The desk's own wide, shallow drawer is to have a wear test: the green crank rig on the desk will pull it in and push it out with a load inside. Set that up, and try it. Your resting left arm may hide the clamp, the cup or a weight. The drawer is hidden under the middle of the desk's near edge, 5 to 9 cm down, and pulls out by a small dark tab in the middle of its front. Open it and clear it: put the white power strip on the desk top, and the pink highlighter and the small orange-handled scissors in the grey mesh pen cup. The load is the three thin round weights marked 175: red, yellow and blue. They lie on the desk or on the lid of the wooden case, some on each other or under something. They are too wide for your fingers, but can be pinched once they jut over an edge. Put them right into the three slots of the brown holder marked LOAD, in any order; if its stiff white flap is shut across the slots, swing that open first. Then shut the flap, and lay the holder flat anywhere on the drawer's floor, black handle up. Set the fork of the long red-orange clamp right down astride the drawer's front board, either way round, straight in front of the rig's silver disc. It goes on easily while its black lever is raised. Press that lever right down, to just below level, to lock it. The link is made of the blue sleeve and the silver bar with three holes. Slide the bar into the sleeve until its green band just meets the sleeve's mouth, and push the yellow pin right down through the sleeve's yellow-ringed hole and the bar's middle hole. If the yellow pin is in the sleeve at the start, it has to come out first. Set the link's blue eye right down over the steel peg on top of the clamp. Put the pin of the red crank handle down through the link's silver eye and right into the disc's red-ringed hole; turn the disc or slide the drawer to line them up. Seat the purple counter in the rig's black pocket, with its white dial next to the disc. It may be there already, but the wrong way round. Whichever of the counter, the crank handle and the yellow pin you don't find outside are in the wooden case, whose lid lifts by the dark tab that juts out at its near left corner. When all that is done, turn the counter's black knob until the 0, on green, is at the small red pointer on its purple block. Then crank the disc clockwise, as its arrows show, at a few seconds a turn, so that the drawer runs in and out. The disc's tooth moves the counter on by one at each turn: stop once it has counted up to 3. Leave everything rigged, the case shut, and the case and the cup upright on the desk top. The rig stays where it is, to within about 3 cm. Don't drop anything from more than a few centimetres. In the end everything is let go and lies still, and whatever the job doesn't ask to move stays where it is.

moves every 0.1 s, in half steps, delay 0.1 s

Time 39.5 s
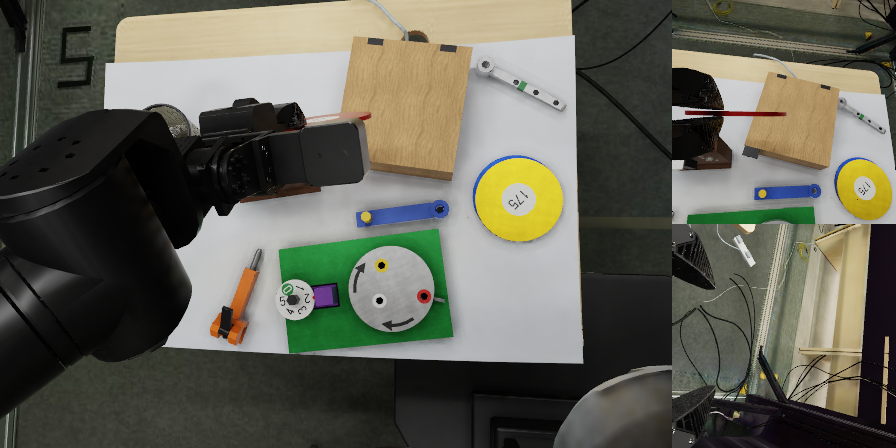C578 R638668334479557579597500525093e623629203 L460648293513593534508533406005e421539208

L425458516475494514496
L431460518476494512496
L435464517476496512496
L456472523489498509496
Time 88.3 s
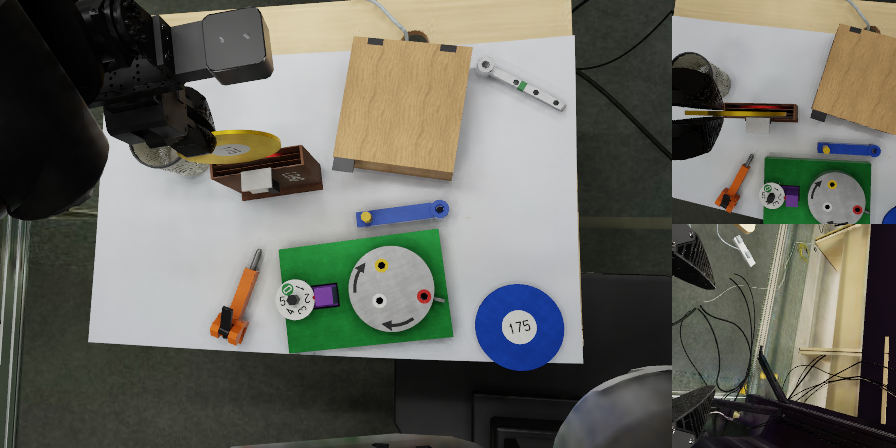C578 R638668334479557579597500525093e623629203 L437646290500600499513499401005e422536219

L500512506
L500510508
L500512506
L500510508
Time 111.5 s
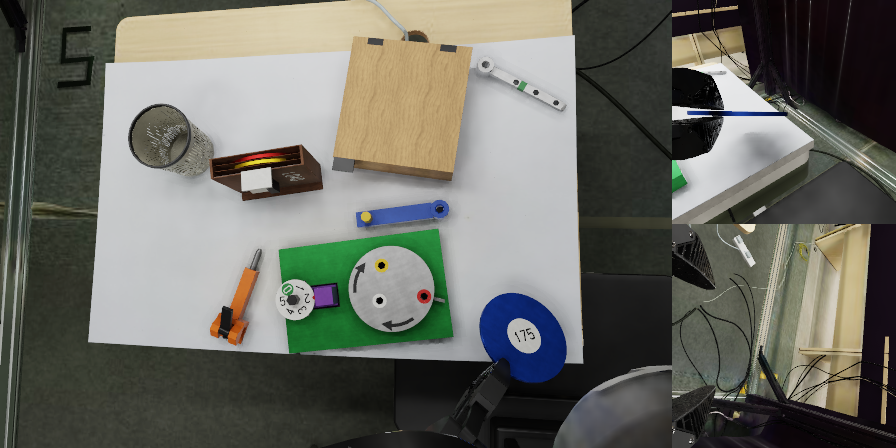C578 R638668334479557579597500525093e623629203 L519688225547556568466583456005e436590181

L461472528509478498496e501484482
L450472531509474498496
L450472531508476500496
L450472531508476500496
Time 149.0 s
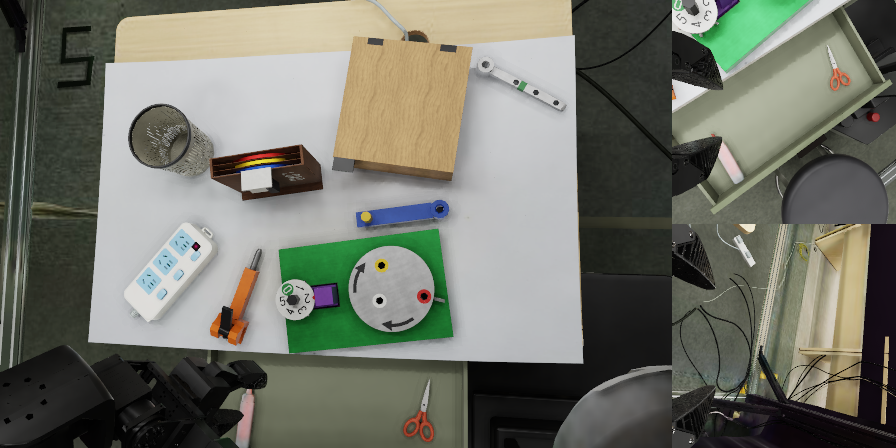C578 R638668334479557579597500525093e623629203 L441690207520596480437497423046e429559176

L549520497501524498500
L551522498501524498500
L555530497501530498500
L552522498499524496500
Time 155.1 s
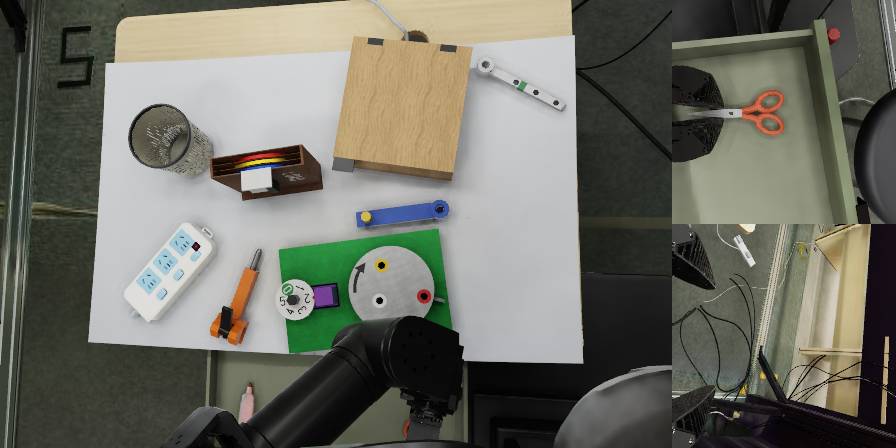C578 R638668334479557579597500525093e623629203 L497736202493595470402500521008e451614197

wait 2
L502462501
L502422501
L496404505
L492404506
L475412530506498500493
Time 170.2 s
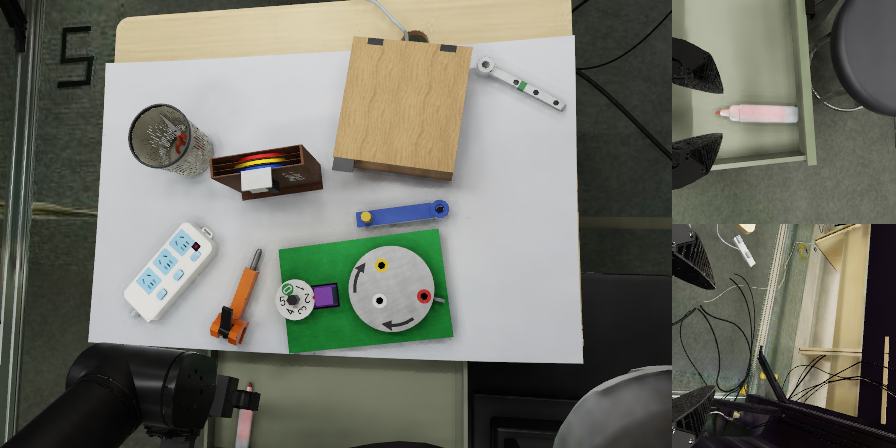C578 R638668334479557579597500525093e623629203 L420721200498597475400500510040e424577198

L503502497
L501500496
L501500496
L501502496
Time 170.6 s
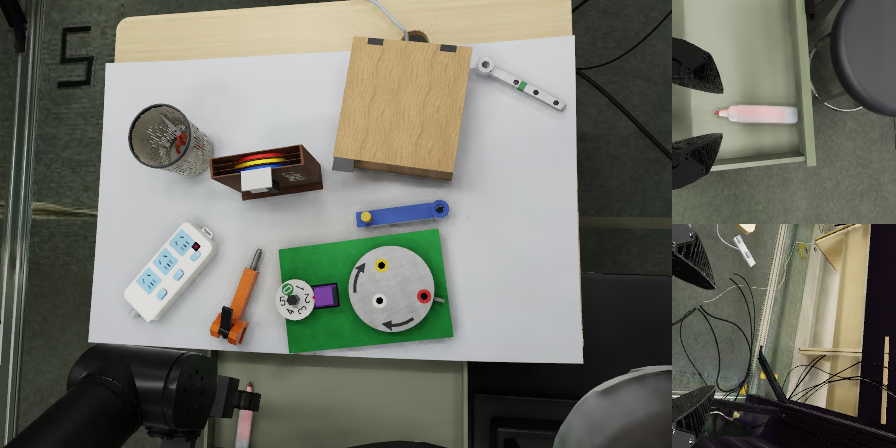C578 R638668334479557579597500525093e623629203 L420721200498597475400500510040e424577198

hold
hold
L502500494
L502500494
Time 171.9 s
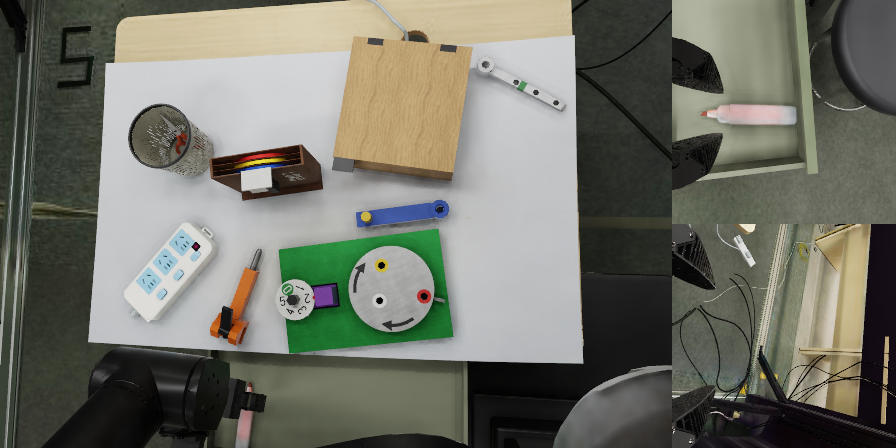C578 R638668334479557579597500525093e623629203 L420729198497597475401500511040e428586195

L502522494
L501512498
L500510500
L498512499
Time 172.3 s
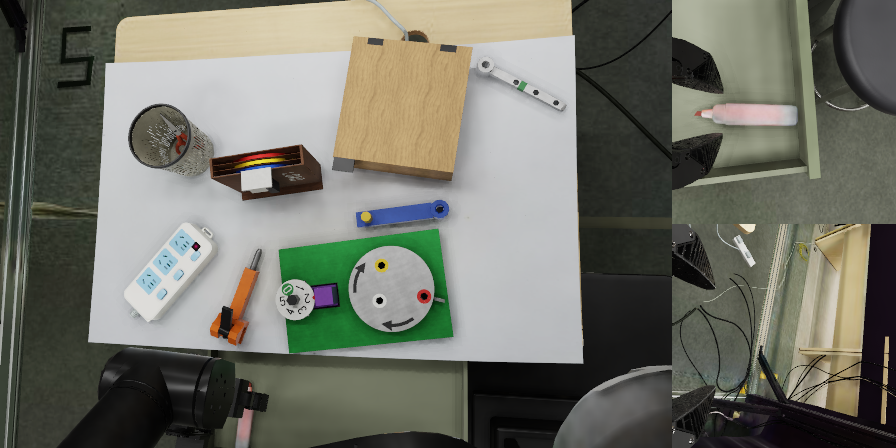C578 R638668334479557579597500525093e623629203 L420733197497597475401500511040e430589195

L501514498
L501512498
L501512498
L501512498
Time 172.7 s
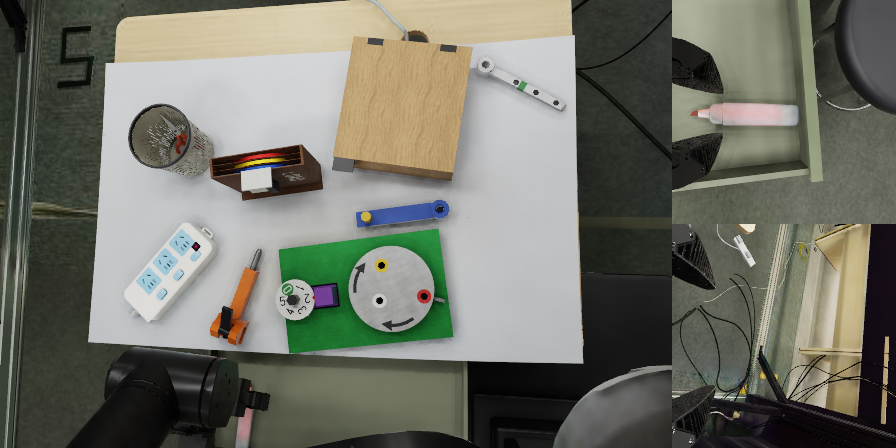C578 R638668334479557579597500525093e623629203 L420735197497597475401500511040e431591195

L500508500
L499504502500502500469
L499502502500502500469
L500500500500500500477
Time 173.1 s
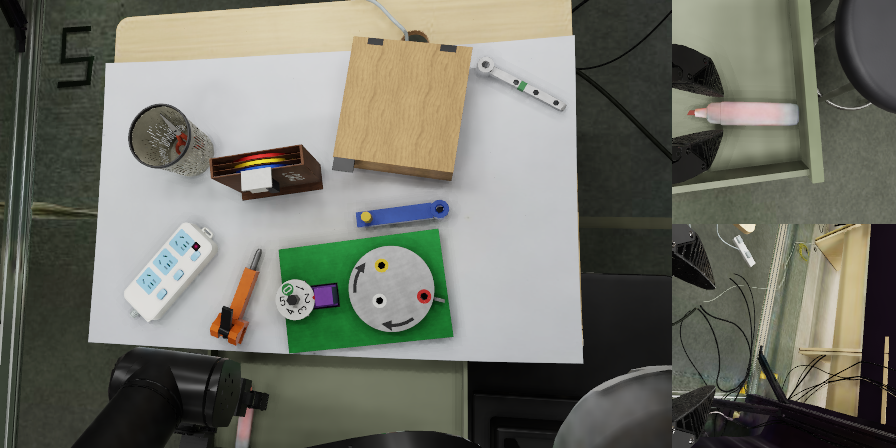C578 R638668334479557579597500525093e623629203 L420736197497597475401500511024e432592195

L500500500500500500486
L500500500500500500486
L500500500500500500486
hold
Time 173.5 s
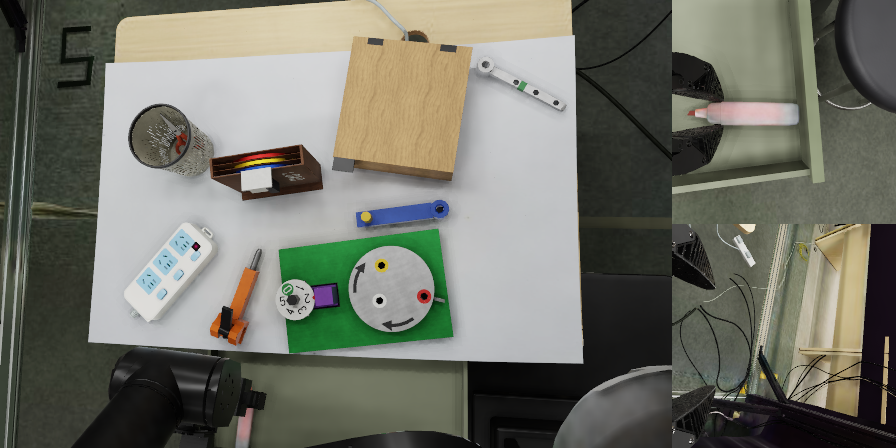C578 R638668334479557579597500525093e623629203 L420736197497597475401500511024e430589195

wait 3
L500460500
L500422500
L491402502
L495400503
L493414517506500502490
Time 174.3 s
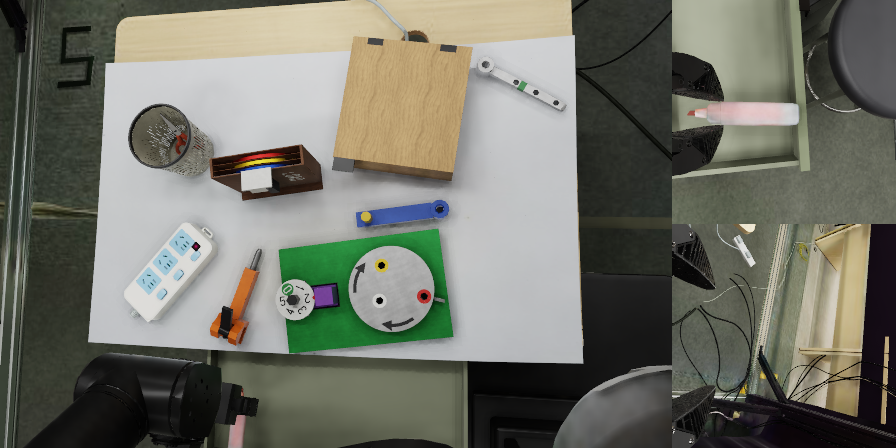C578 R638668334479557579597500525093e623629203 L420719197498597475400500509024e424575196

L492444521508500502490
L488436534513496504490
L485420560524488505490
L477410581531484507490
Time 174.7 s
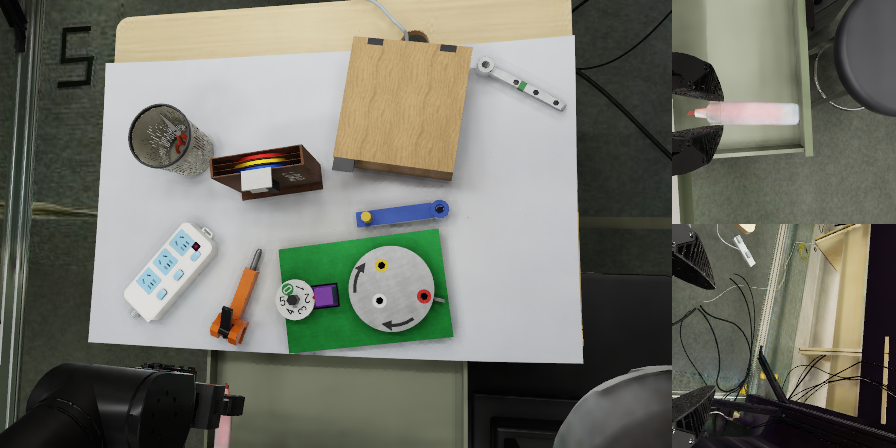C578 R638668334479557579597500525093e623629203 L419705205497599485400497505024e424561191

L476410585533484507490
L479410583533484507490
L479410581533484507490
L482410580533484507490
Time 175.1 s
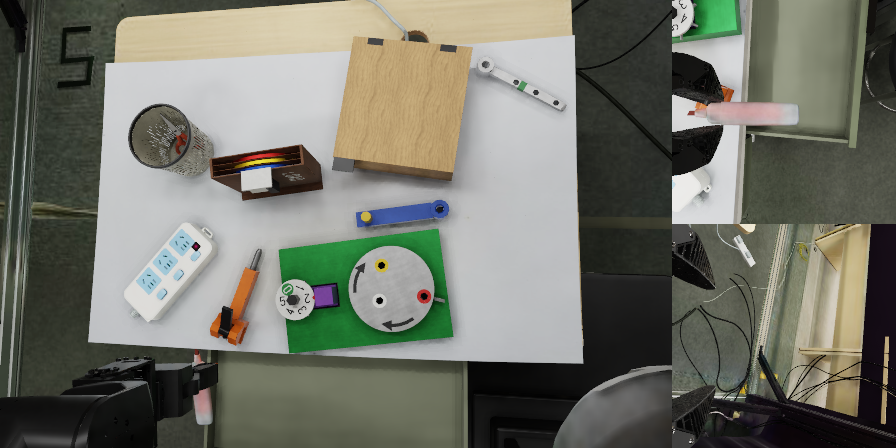C578 R638668334479557579597500525093e623629203 L415687221492599508401493492024e430552174

L482410580531484507490
L480410579531484507490
L477410581533484509490
L479410581533484509490
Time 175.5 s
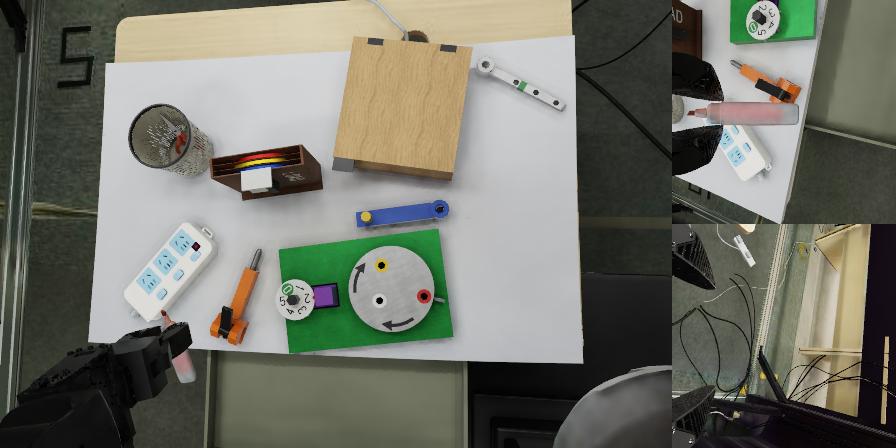C578 R638668334479557579597500525093e623629203 L411669237486595528403492478024e438548164

L479418588533484507490
L475424595535484508490
L479450588527488506490e498520499
L485472577518492503490e483520516
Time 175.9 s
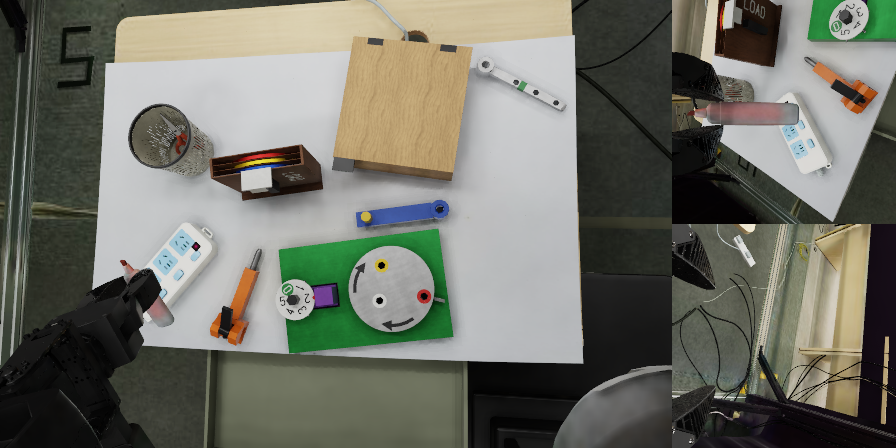C578 R638668334479557579597500525093e623629203 L407655256477585547407494465024e441551160

L486484573513494504490
L488488551510498503490
L492500550508498500490
L485508560508496502490
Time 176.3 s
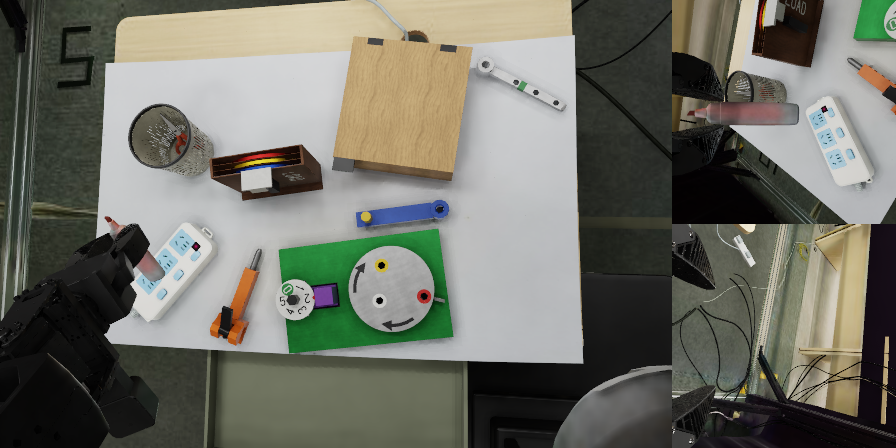C578 R638668334479557579597500525093e623629203 L404653268473581552408495461024e437555164

L487510575510496503490
L492508550508498500490
L492510550506498500490
L485514560508496502490
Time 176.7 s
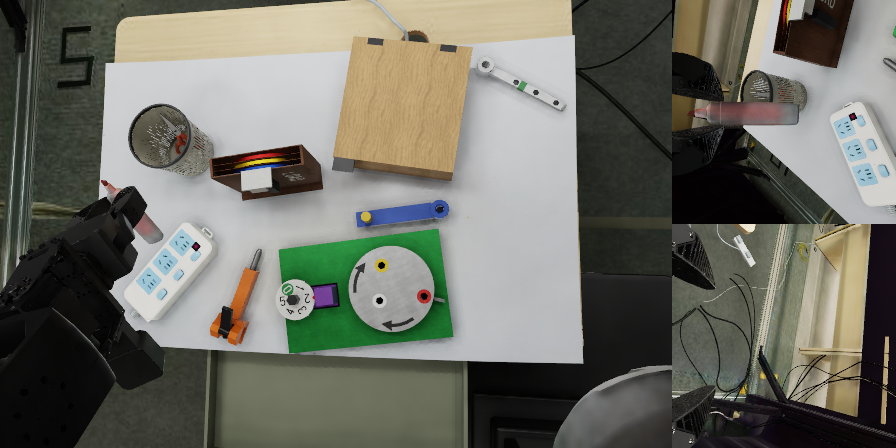C578 R638668334479557579597500525093e623629203 L402655277471578555409496459024e433560170

L487514575510496503490
L493512548506498502490
L492512550506498500490
L485514560508496500490
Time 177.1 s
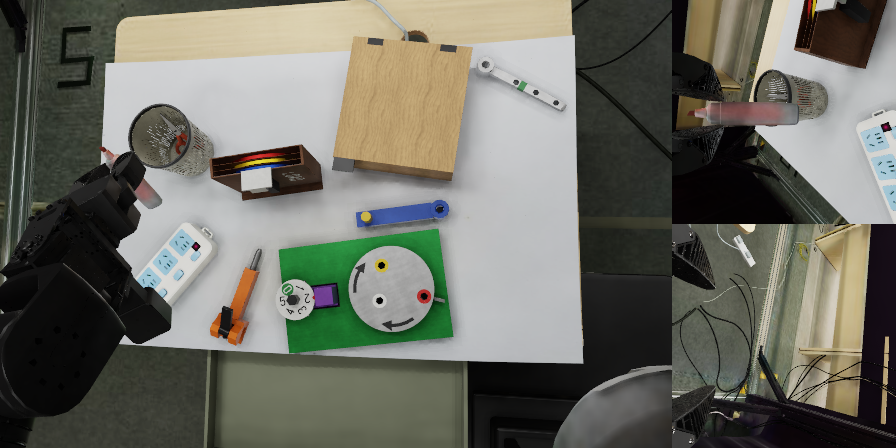C578 R638668334479557579597500525093e623629203 L399657289469575559410497456024e429565178

L487514569510496503490
L493512548506498502490
L495512538504498501490
L492508537504498501490
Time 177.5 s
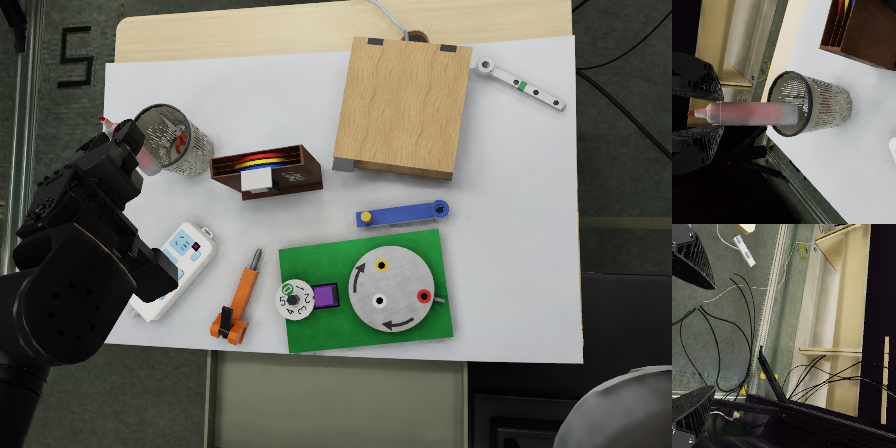C578 R638668334479557579597500525093e623629203 L397659300467571562411499454024e425568186

L494508536504498501490
L494506529
L495506524504500501490
L496502522
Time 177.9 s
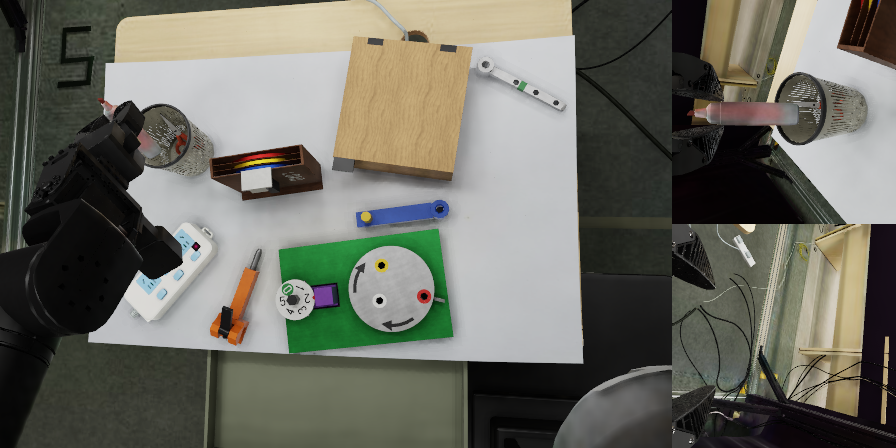C578 R638668334479557579597500525093e623629203 L395660306465569563412500453024e424569192

L498504514
L498502514502500501490
L496502513
L499502512
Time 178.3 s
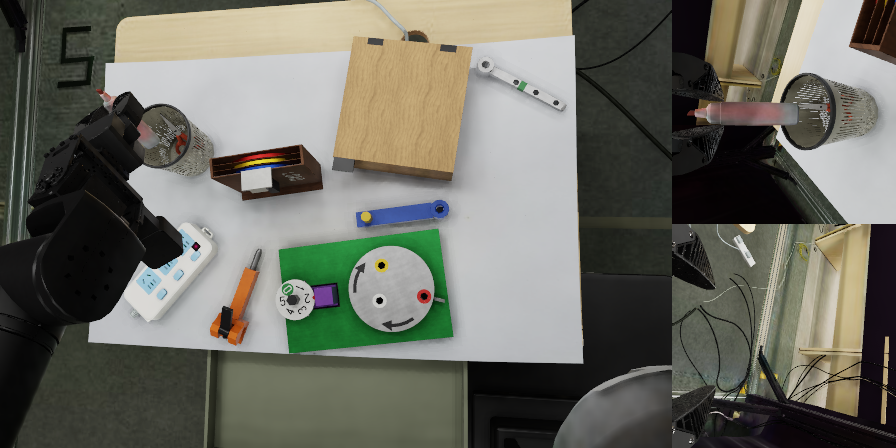C578 R638668334479557579597500525093e623629203 L395661308465569564412500452024e423570194

L498500514502498501490
L499500512
L500502506
hold
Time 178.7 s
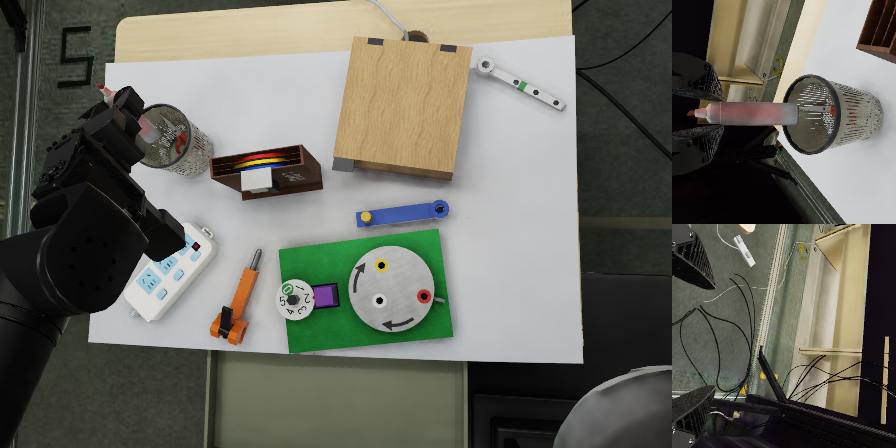C578 R638668334479557579597500525093e623629203 L395662310465568564413500452024e423570196

hold
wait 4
L501530498
L501560496
L505564491
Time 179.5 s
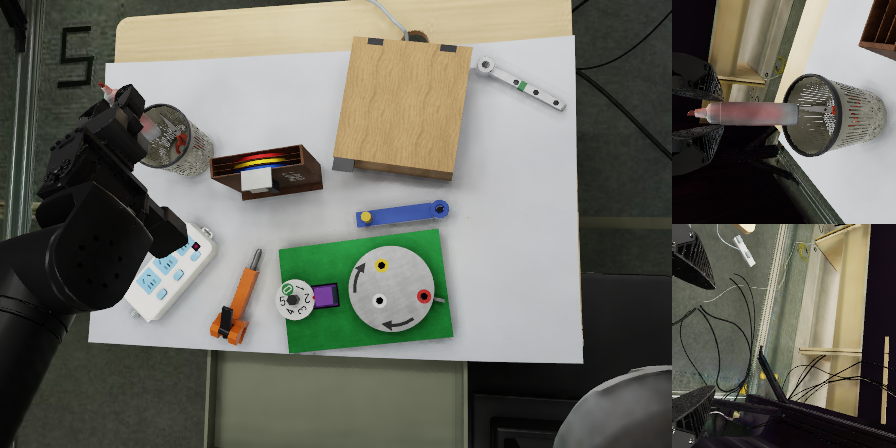C578 R638668334479557579597500525093e623629203 L395668310464567565413500451024e422571200

L504560493
L503556497
L504552493
L502544492
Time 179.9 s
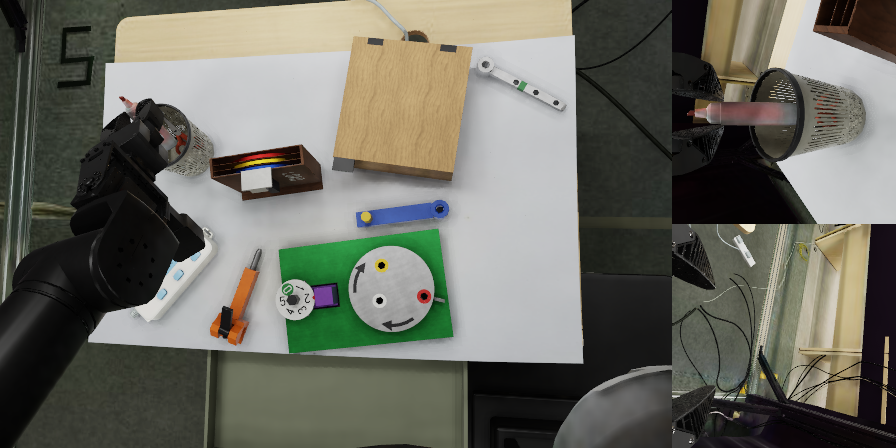C578 R638668334479557579597500525093e623629203 L395677310464568564413500451024e422572206

L503536497
L502530499
L502516499
L503514497
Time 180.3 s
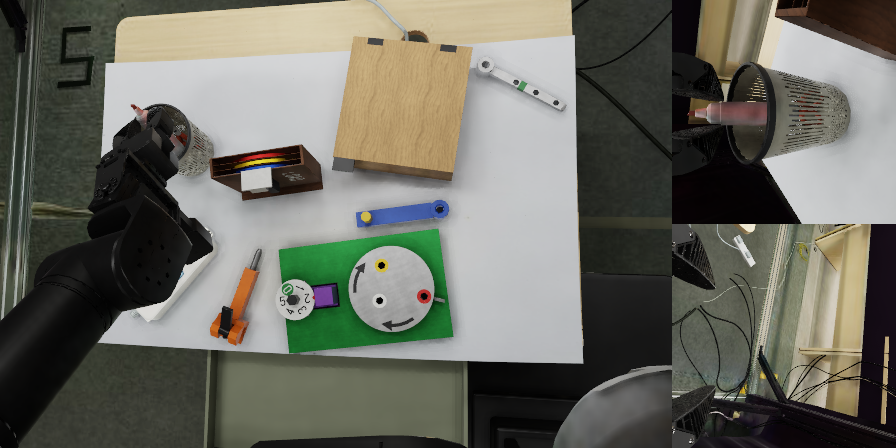C578 R638668334479557579597500525093e623629203 L395682309464568564413500451024e422575209

L502516499
L502516499
L502514499
L502512499
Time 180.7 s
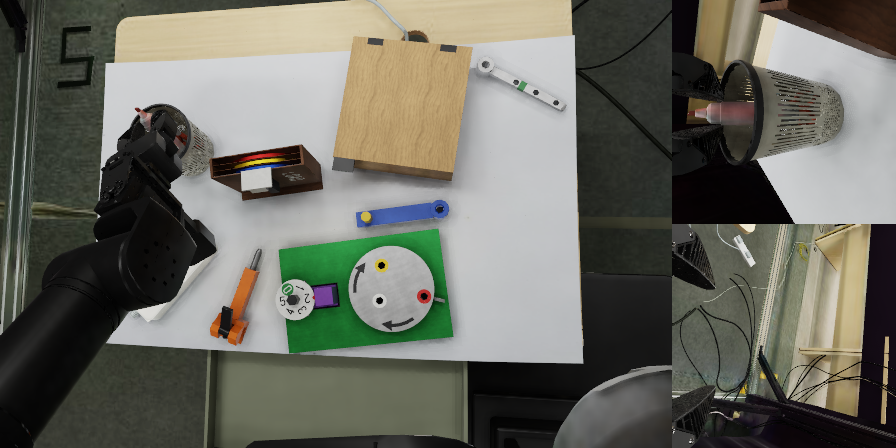C578 R638668334479557579597500525093e623629203 L395685309464568564413500452024e423578209

L503514497
L503514497
L502510499
L502504499
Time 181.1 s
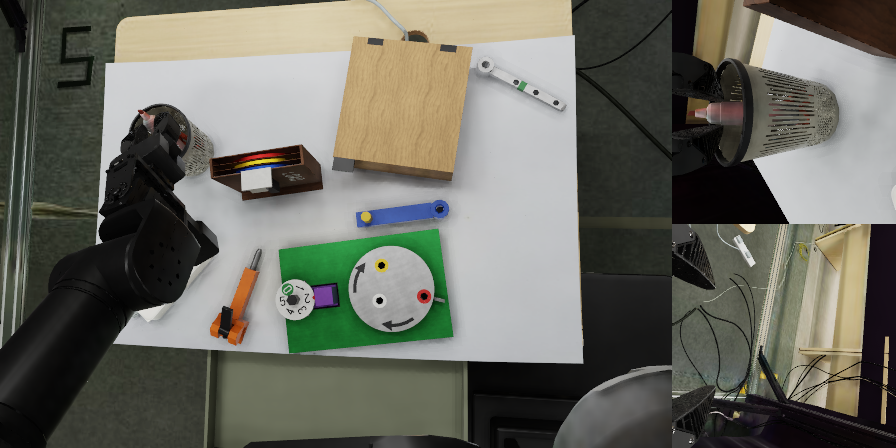C578 R638668334479557579597500525093e623629203 L395687309464568564413500451024e424580208

L502502499500502500514
L502502499500502500510
L502502501500500500507
L502502499
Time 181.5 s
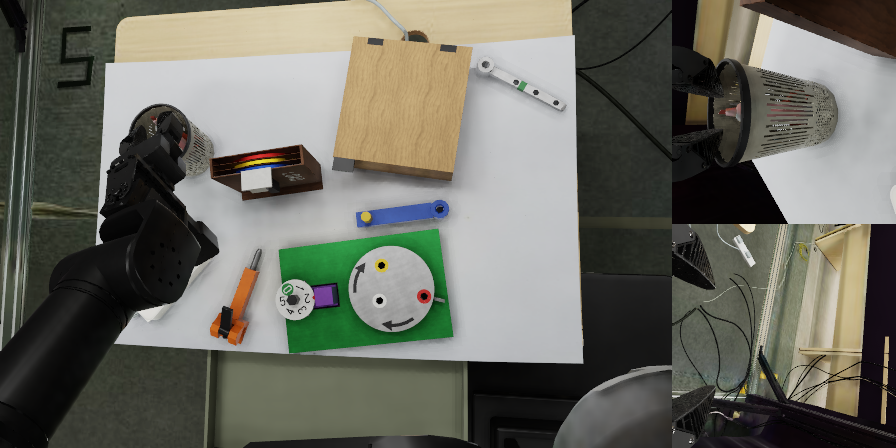C578 R638668334479557579597500525093e623629203 L395687309464568564412500452032e424580208

hold
hold
hold
hold
hold
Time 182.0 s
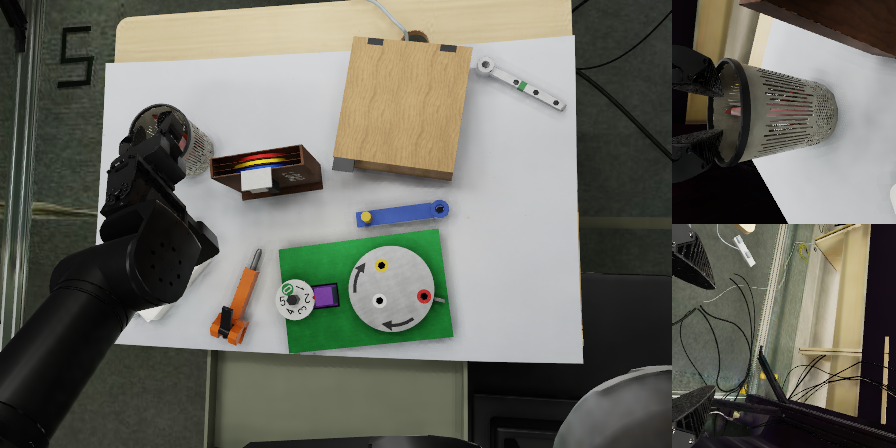C578 R638668334479557579597500525093e623629203 L395687309464568564412500452032e423578208

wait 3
L508464486
L511440474
L519450485
L520468481501496488500
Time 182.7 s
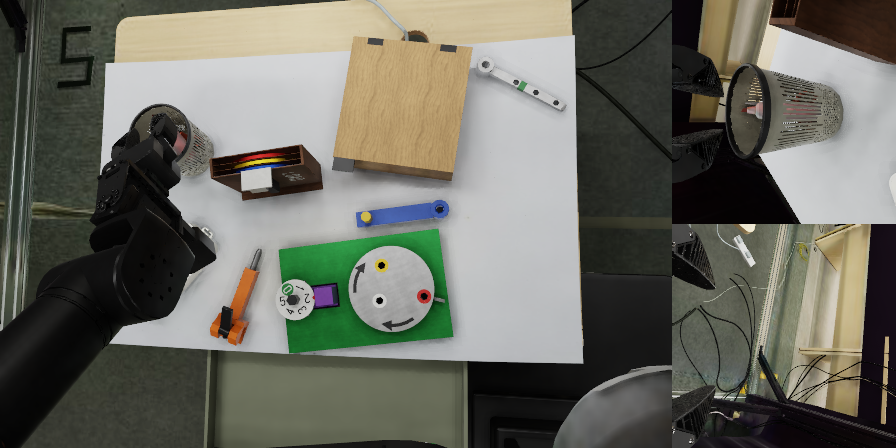C578 R638668334479557579597500525093e623629203 L398679305465568564413501451032e422571204

L517472476507488477500
L515476475510484472500
L519482478511482468500
L519486476509482467500
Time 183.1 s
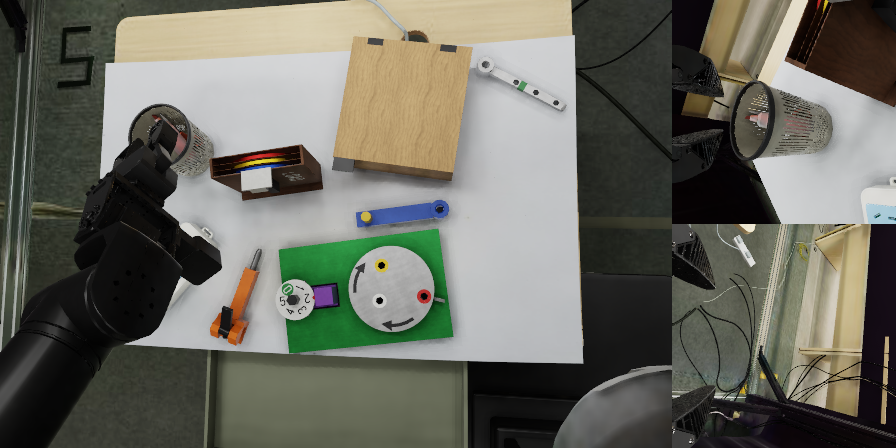C578 R638668334479557579597500525093e623629203 L401675300472571565420519443032e423571195

L519488476509482467500
L519490476511482468500
L520490474511482468500
L520492472509482467500
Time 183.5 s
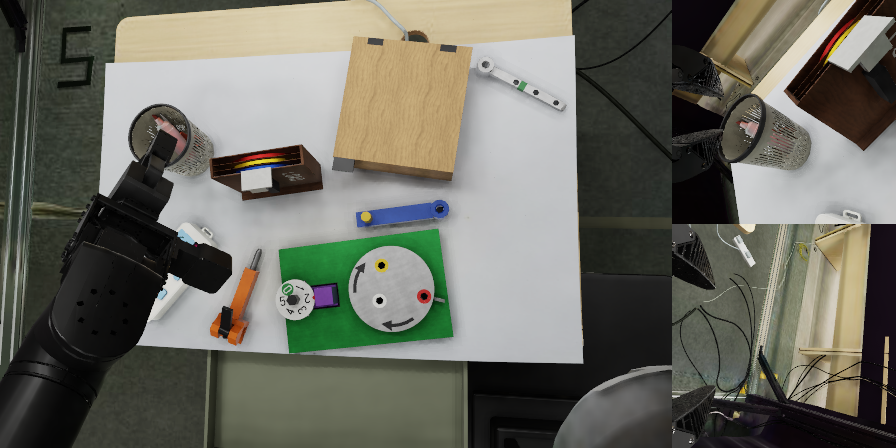C578 R638668334479557579597500525093e623629203 L406674295481572566435541436032e427572185

L520490474509482467500
L519490476509482467500
L519490476509482467500
L520490474509482467500
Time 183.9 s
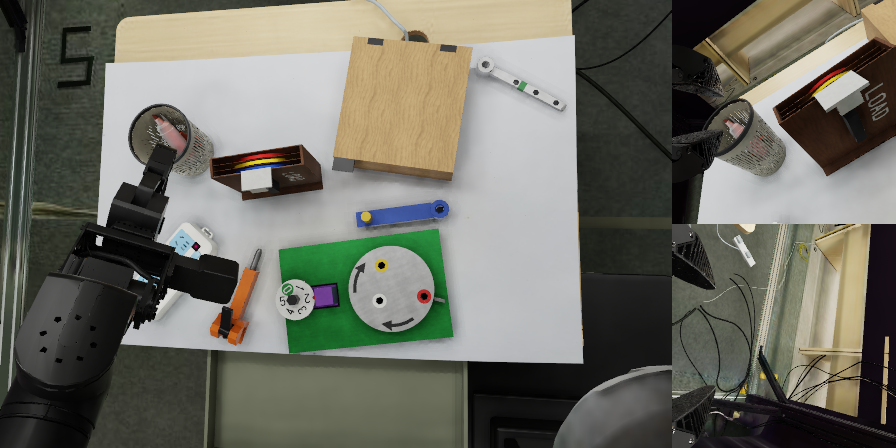C578 R638668334479557579597500525093e623629203 L410672290489572569456559432032e431574177

L520490474509482467500
L520492474509482469500
L520492474509482469500
L520492472509482467500
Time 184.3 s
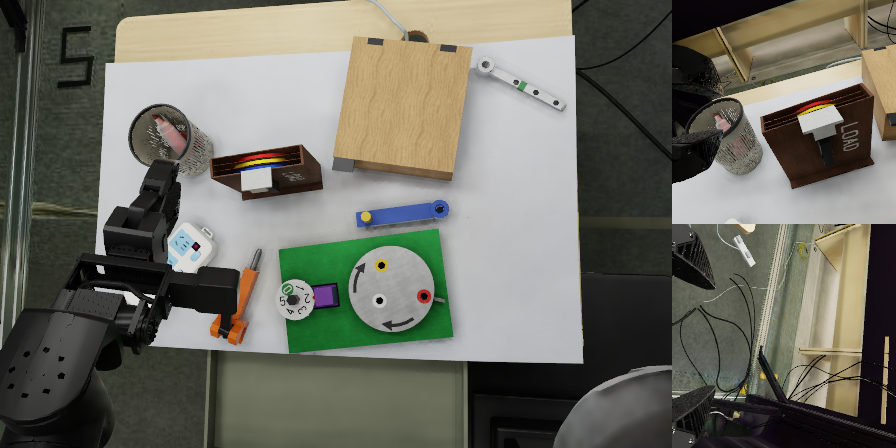C578 R638668334479557579597500525093e623629203 L415670285497569573481571432032e436575170

L518490474509482467500
L514492473509480467500
L516494473509480469500
L516494471509482469500
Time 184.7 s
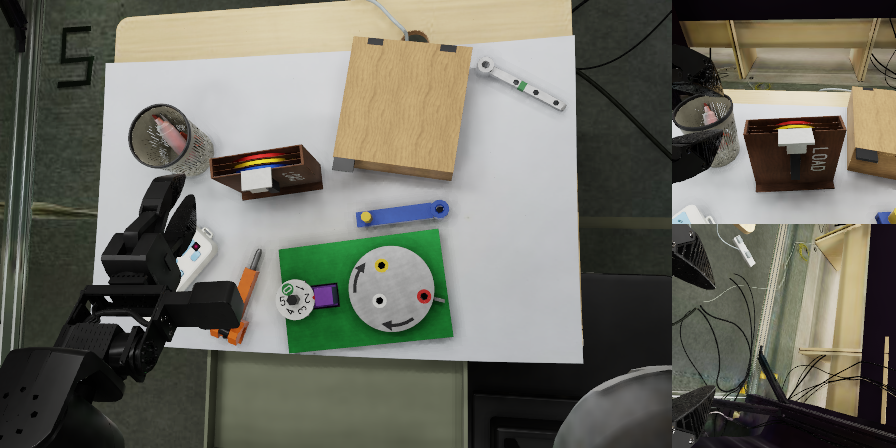C578 R638668334479557579597500525093e623629203 L420668279504563578511577437032e441576164

L521494471509482467500
L516498471509482467500
L518500472509482467500
L517502478507480467500
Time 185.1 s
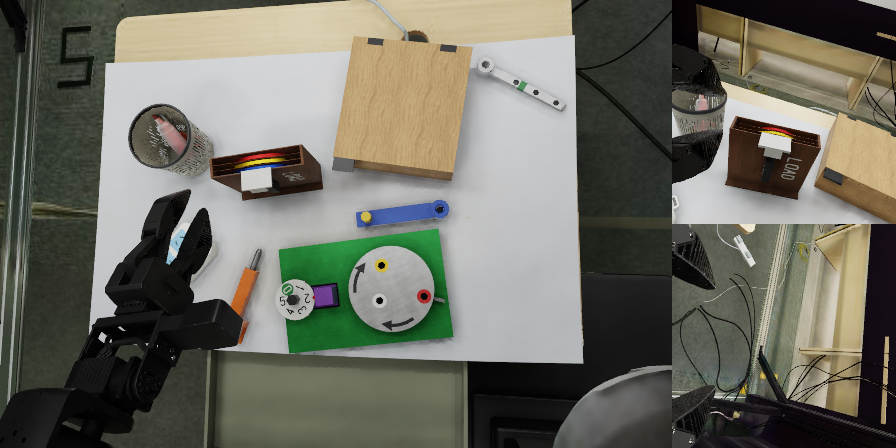C578 R638668334479557579597500525093e623629203 L424666274508556583538575446032e446577160

L518502480507482467500
L519504483509482467500
L517508484509482467500
L518510488509482467500
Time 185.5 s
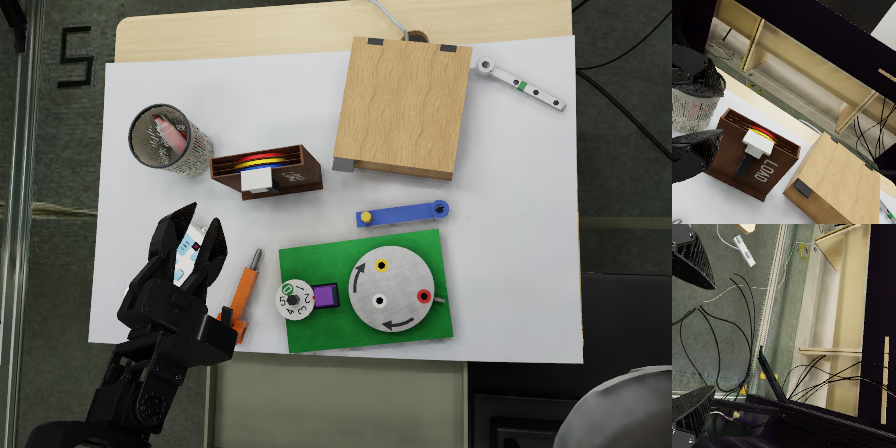C578 R638668334479557579597500525093e623629203 L428666271509548587561566457032e450580158

L515512492507480469500
L518518495503478468505
L521520498500476469505
L524522505500476471500
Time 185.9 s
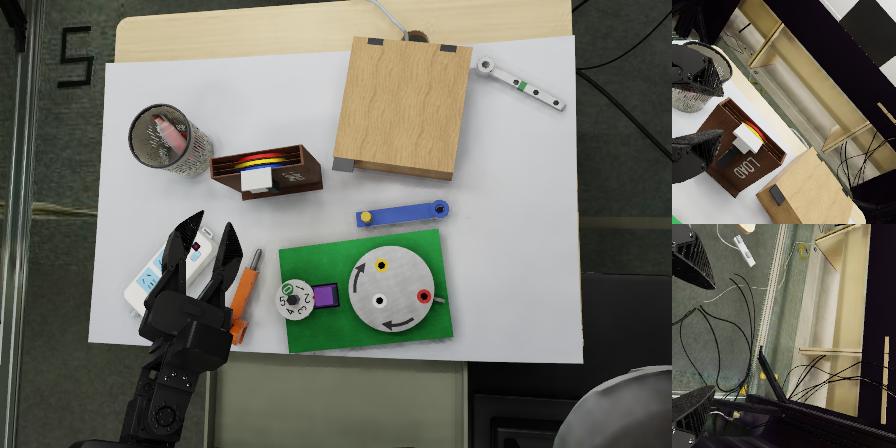C578 R638668334479557579597500525093e623629203 L431670270504545589581551471036e455585156

L526522510502476469500
L523528515502476469500e534536497
L522532519500476469500
L520532524500476469500
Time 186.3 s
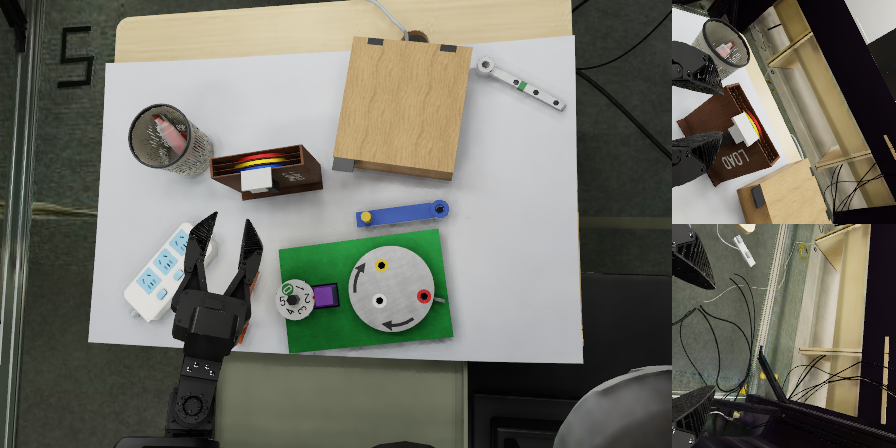C578 R638668334479557579597500525093e623629203 L434675272498544590593534485037e460590156

L520532526502476469500
L518532524501478473500
L517528521500482477500
L514520518501486482500
